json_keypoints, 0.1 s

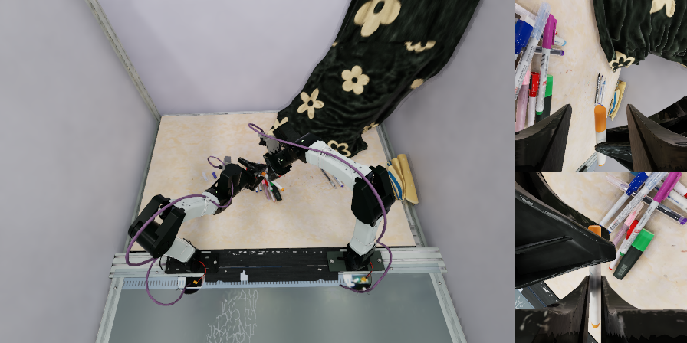R 295 -2 134, 10 56 -82, 65 -66 -38, 12. L 327 33 121, 77 -51 -39, 29 -28 92, 62. Camera -159 27 963, 50 2 -87, -1 -100 -3
{"right": {"points": [282.8, -70.3, 232.3, 284.2, 8.1, 140.1, 305.1, -13.1, 128.0]}, "left": {"points": [234.4, 93.9, 167.9, 338.3, 21.7, 158.6, 314.8, 44.7, 83.0]}}

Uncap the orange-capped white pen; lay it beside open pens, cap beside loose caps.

{"right": {"points": [282.8, -70.2, 232.4, 288.1, 4.1, 137.8, 301.2, -9.1, 130.3]}, "left": {"points": [234.2, 94.3, 169.6, 338.1, 22.0, 161.3, 314.9, 44.4, 85.5]}}
